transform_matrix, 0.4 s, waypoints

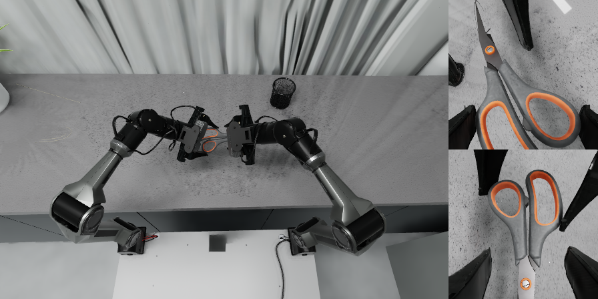R 251 -45 199, 32 65 -69, 85 12 51, 60. L 251 20 178, 11 -74 -66, -77 36 -53, 85. Camera -153 -30 887, 46 0 -89, 0 -100 0
right matrix: -0.414 0.851 0.323 0.251 0.753 0.120 0.647 -0.045 0.512 0.511 -0.691 0.199; gripper: 0.060
left matrix: -0.630 -0.769 0.108 0.251 -0.565 0.359 -0.743 0.020 0.532 -0.529 -0.661 0.178; gripper: 0.085

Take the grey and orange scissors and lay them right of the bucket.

right matrix: -0.402 0.854 0.330 0.259 0.765 0.115 0.634 -0.041 0.503 0.508 -0.699 0.186
left matrix: -0.634 -0.766 0.104 0.251 -0.562 0.364 -0.743 0.020 0.531 -0.530 -0.661 0.178; gripper: 0.044
